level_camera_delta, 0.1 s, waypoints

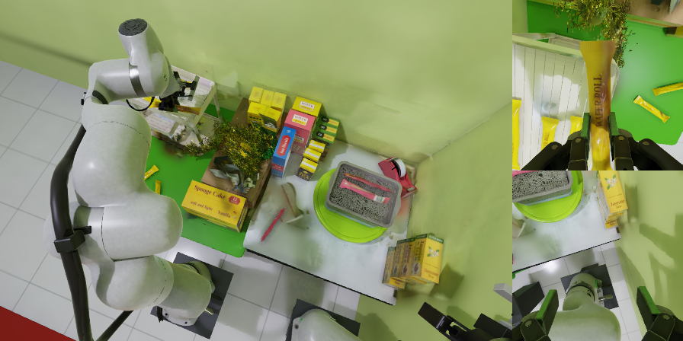R 386 627 -94, 15 97 21, 82 0 -57, 91. L -288 821 557, 1 100 3, -17 3 -98, 24. Camera 1134, 0 93 36, 100 0 0

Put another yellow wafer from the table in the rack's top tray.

R500500500500500500501 L460500550497509501499
